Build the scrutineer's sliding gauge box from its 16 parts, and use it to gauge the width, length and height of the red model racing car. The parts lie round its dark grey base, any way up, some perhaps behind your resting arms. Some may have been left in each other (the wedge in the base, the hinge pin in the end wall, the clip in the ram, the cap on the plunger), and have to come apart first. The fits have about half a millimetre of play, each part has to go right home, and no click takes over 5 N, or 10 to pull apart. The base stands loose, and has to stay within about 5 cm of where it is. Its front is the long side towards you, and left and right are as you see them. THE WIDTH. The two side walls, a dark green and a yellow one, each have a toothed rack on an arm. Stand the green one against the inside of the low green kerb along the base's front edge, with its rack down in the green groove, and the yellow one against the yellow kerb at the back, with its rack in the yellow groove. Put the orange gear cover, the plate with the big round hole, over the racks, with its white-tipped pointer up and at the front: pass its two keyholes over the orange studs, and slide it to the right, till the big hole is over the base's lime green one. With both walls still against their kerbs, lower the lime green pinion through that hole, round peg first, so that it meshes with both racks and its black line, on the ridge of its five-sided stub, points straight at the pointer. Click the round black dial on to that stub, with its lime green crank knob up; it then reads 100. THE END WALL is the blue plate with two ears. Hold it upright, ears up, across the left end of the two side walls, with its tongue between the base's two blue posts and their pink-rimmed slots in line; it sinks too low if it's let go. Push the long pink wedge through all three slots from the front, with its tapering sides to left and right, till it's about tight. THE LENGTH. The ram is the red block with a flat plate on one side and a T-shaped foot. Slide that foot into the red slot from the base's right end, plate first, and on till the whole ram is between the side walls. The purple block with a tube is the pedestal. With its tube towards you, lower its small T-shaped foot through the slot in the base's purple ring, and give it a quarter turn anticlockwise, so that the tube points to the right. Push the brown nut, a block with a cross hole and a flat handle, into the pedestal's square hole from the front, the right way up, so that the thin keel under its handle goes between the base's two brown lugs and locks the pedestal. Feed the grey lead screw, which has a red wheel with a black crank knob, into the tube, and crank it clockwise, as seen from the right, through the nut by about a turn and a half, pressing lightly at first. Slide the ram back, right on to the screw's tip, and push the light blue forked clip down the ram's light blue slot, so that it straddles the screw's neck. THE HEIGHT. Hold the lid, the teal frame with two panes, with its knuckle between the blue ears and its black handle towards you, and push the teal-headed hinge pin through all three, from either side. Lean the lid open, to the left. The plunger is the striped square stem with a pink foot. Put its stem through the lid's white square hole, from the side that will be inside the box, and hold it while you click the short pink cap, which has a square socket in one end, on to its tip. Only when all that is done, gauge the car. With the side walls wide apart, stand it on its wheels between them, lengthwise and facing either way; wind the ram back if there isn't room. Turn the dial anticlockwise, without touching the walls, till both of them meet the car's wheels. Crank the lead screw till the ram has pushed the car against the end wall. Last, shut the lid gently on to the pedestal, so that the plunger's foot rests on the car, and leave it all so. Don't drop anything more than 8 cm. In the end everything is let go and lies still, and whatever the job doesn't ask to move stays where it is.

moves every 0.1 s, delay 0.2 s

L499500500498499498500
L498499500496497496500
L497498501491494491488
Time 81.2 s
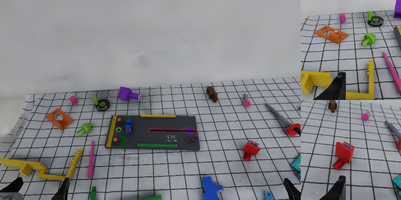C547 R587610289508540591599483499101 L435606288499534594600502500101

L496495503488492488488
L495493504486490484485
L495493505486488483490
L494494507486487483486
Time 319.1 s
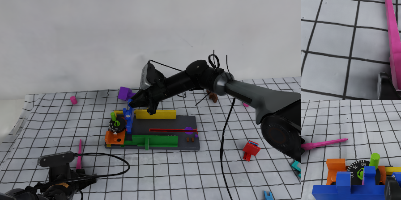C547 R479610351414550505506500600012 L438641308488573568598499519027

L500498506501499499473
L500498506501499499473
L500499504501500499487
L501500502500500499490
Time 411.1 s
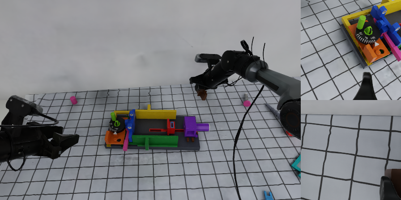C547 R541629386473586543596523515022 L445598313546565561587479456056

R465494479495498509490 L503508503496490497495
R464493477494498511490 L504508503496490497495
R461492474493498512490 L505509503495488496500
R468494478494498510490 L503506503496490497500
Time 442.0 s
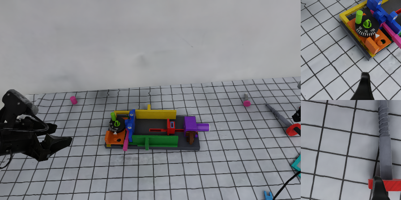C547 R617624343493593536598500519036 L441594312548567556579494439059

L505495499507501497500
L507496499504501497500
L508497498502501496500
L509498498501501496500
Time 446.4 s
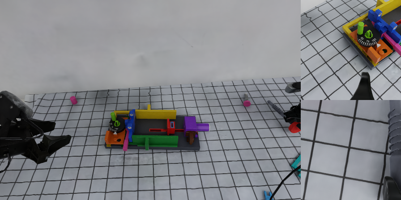C547 R617633350493593537598500519016 L441593312549561562579497439059

hold
hold
hold
hold
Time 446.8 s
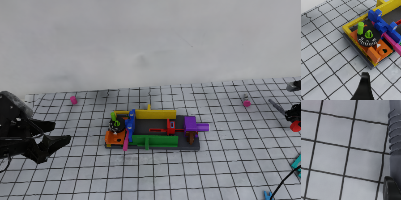C547 R617632350493593537598499520016 L441593312549561562579497439059

R503501499501499498490
R507501499501498495490
R515500498503496488490
R521501497505494482490
R525498498506492478490
R525496499507491477490
R522494501508490477490
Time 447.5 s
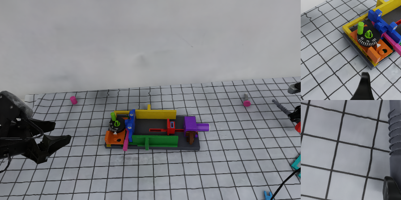C547 R623631348507591540595481525016 L441593312549561562579497439059

R518493502508489478490
R514493504508487478490
R512494506508486479490
R507496507507484480490
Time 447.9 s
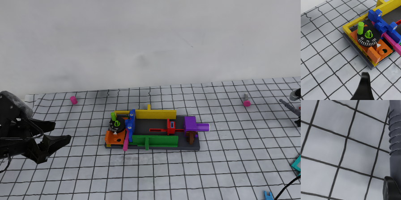C547 R628630348521586547586461532016 L441593312549561562579497439059

R503498508507483481490
R497499509507481482490
R493499510508480483490
R487498510509479485490
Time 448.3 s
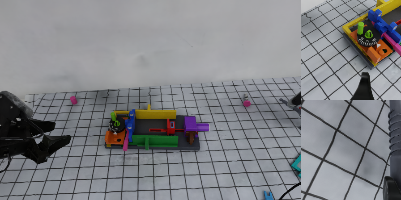C547 R630630350528577557570443543016 L441593312549561562579497439059

R483498510509479487490
R476499509509478490490
R472499508509478491490
R467499506509477492490
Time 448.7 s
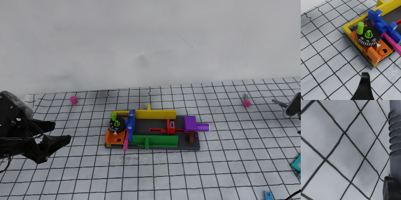C547 R626629352525569569549430552016 L441593312549561562579497439059

R463500504509477493490
R459500501509476495490
R456500499509475496490
R453500495508475498490
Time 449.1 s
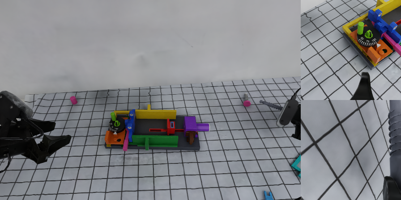C547 R614629353509560579528422556016 L441593312549561562579497439059

R451500492508475500490
R464500494506483501490
R464499491506483502490
R461499489506482503490
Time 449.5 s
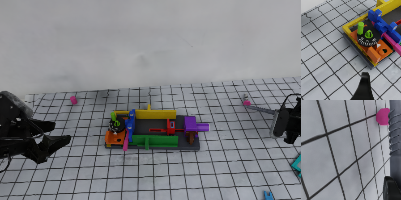C547 R601629351491554583514418555016 L441593312549561562579497439059

R466500489505485503490
R463499486505484504490
R461498483505483505490
R464498484505484505490
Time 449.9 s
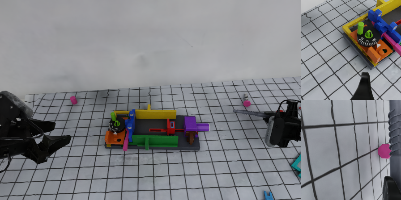C547 R591628348476550583508415553016 L441593312549561562579497439059

R465499484505485505490
R469500484504487505490
R472502485503489505490
R477503488502491504490
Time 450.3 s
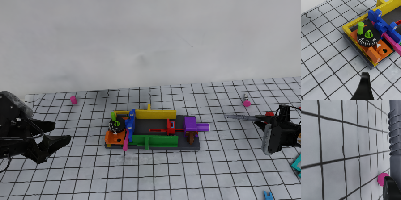C547 R581627344462545581503413550016 L441593312549561562579497439059

R482506491501494504490
R486509494501496503490
R488510495501497503490
R490509496501499503490
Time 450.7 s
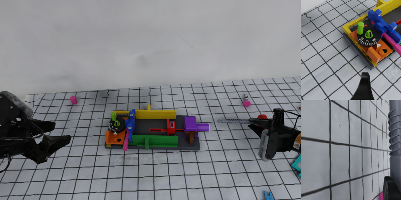C547 R576629342456544578501413549016 L441593312549561562579497439059

R492508497501500503490
R493508497
R493508498
R494507498
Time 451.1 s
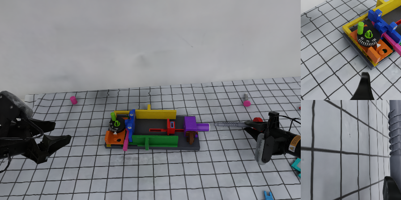C547 R575631341455543578500413549016 L441593312549561562579497439059

R496504498
R497503498
R498502498
R498501498
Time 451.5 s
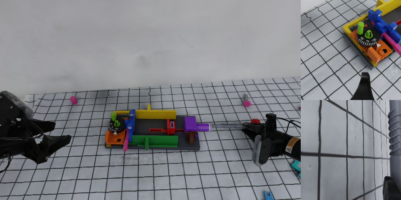C547 R574632341455543578500413548016 L441593312549561562579497439059

R498501497
R498501498
R498501498
hold
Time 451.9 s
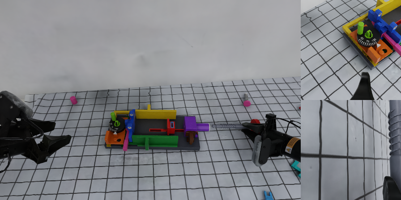C547 R573632341454542578501412548016 L441593312549561562579497439059

hold
hold
hold
R498501499500499500490
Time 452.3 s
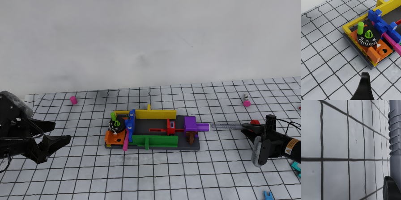C547 R573632341454542578502412548016 L441593312549561562579497439059

R497501498
R495500498
R494500499
R493500500
R493499500
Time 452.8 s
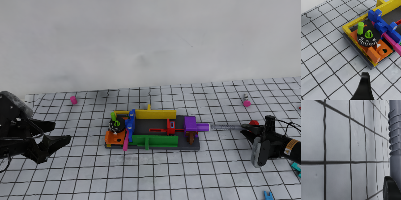C547 R572633340454542578502412548016 L441593312549561562579497439059

R492499500
R491499501
R494499501
R493499500
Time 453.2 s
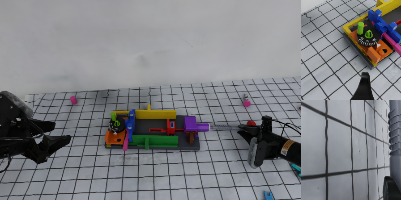C547 R570633340454542578503413548016 L441593312549561562579497439059

R490499501
R487499501
R488498501501497499490
R491499501
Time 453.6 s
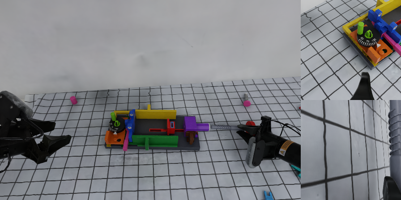C547 R567633340453542578503413548016 L441593312549561562579497439059

R495499502
R497499502
R498499501
hold
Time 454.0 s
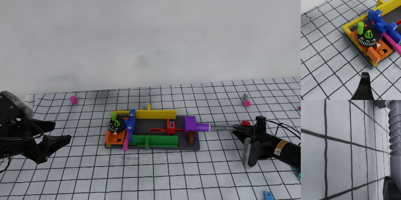C547 R565633340453541578502412548016 L441593312549561562579497439059

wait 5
R500499501
R499498501
R496498501
R494497502501501499490
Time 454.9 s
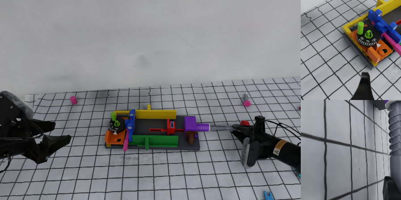C547 R565633340453541578502412548016 L441593312549561562579497439059

R493498502
R492499501
R490501500
R488500500
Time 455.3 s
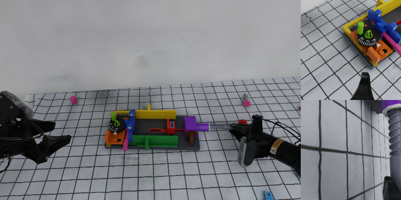C547 R562632341453541578501412547016 L441593312549561562579497439059

R489500501
R487500501
R484499501
R481499501500497500490
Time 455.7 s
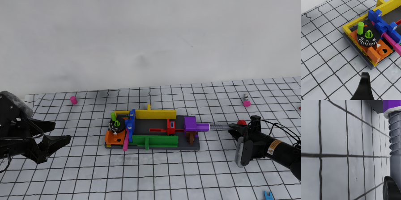C547 R562632341457542580503412547016 L441593312549561562579497439059

R481498500500496501490
R479498499501495501490
R477497499501494501490
R477497498501493501490
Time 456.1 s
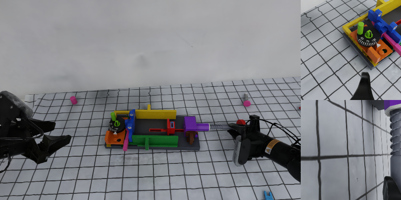C547 R562633342459543581504413548016 L441593312549561562579497439059

R477496498501493501490
R477496498502492501490
R477496498502492501490
R478496497502492501490
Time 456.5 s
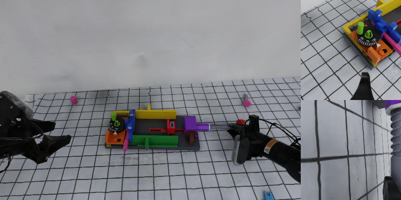C547 R562633342461544581504413549016 L441593312549561562579497439059

R477496497502492501490
R477496497502492501490
R477496497502491501490
R478496497502491501490
R478496497502491501490
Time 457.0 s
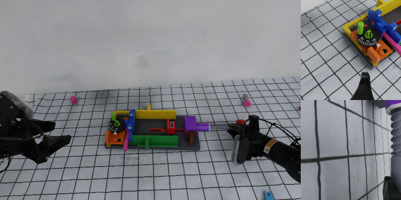C547 R562633342461544581505413549016 L441593312549561562579497439059

R477496497502491501490
R478496497502492501490
R478496497502492501490
R482496498502493501490
R485497497501494502490
R487497497501495502490
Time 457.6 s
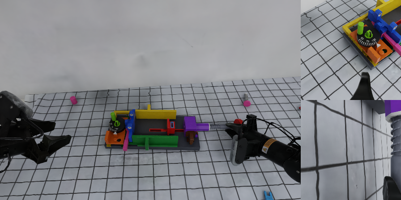C547 R560633342459543580503413548016 L441593312549561562579497439059

R488497498501495501490
R488497498501495501490
R488497498501495501490
R488497498502495501490
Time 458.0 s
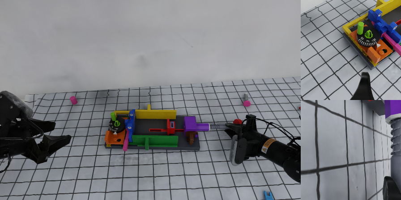C547 R560633342459543580503413549016 L441593312549561562579497439059

R488497498502495501490
R488497498502495501490
R488497498502495501490
R488497498502495501490
R488497498502495501490
R490497498502495501490
R493496498502495501490
R495497498502495501490
R498497497502496501490
R501497497502496501490
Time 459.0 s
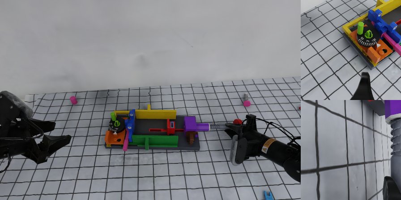C547 R560633342458543580503413549016 L441593312549561562579497439059

R501497497502497501490
R502498498
R504499498
R504499498
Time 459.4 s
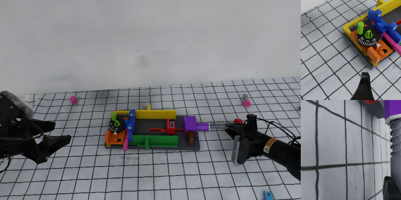C547 R560632342455542579502412548016 L441593312549561562579497439059

R504500498
R504500498
R504500498
R504500498
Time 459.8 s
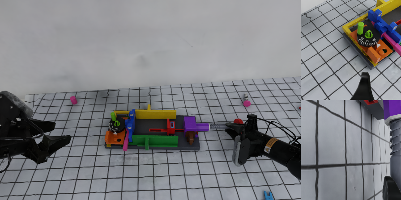C547 R560632342454542578502412547016 L441593312549561562579497439059

R504500498
R504500498
R504500499
R503500499
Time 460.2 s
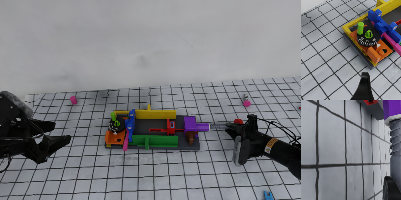C547 R560632341453541578502412547016 L441593312549561562579497439059

R503500499
R503500500
R502500500
hold
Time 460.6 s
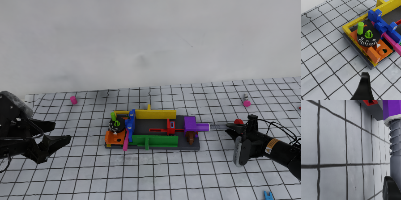C547 R560632341453541578502412547016 L441593312549561562579497439059

hold
R502500501
R501500500
R501500499499500499490
R500500498
R500499498500500498490
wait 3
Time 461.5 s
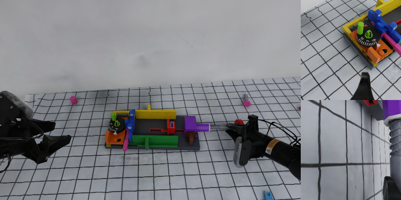C547 R560632341453541579501412547016 L441593312549561562579497439059

hold
R499500500
R498500500
R496500500
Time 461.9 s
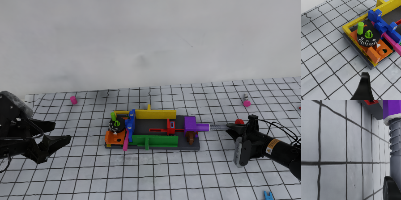C547 R560632341454541579500412547016 L441593312549561562579497439059

R494500500
R492501500
R491501500
R492501500
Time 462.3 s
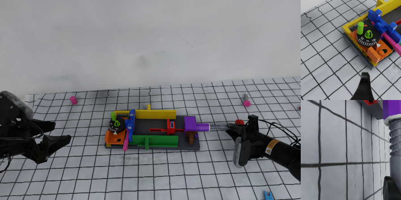C547 R560632340455542579501412547016 L441593312549561562579497439059

R493501500
R495501500
R496501500
R496501499
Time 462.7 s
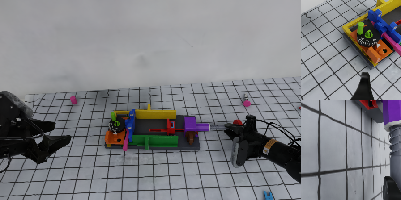C547 R558632341455542579501412547016 L441593312549561562579497439059

R496501499
R496501500
R497501500
R497501500
R498501500
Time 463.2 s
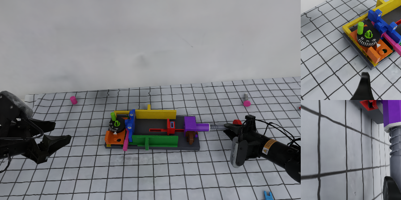C547 R558632341455542579501412547016 L441593312549561562579497439059

R498501500
R498501500
R498501500
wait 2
R498500499
R497500499
R495501499
R493500500
R492500500
R492500499
R493500499
R494500499
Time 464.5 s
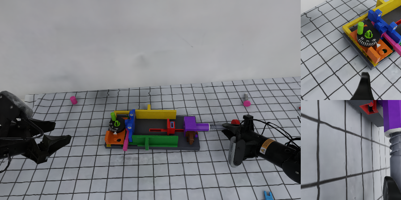C547 R556632341455542579501412547016 L441593312549561562579497439059

R495500499
R497500499
R498500499
hold
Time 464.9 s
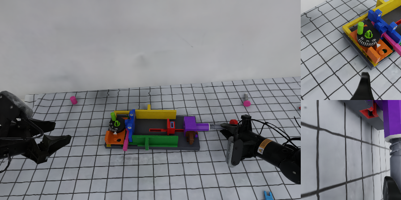C547 R555632341455542579502412547016 L441593312549561562579497439059

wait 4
R498500499
R497500500
R495500500
R492500500
R491500500
R491500500
R494501501
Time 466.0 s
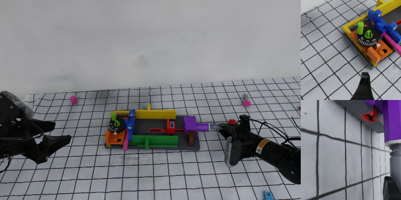C547 R552632341454542578500412547016 L441593312549561562579497439059

R495501502
R499501502
R502502502
R503502502
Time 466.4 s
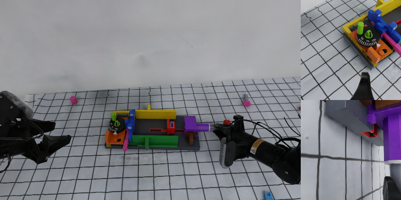C547 R549631340453541578500411547016 L441593312549561562579497439059

R504502502
R504502502
R504502502
R504502502
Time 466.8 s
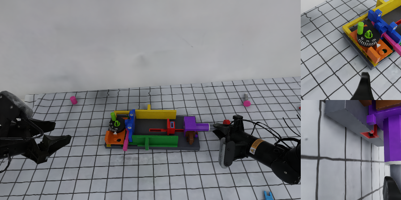C547 R549631340453541578499411546016 L441593312549561562579497439059

R504502502
R503502502
R505501502
R506501502
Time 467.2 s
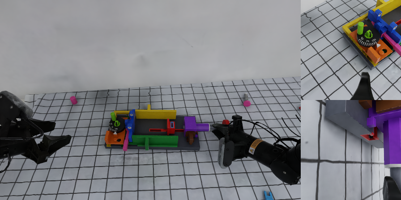C547 R548631340453541578499411546016 L441593312549561562579497439059

R506501501
R506501501
R506501501
R505501501
R504501501
R503501501
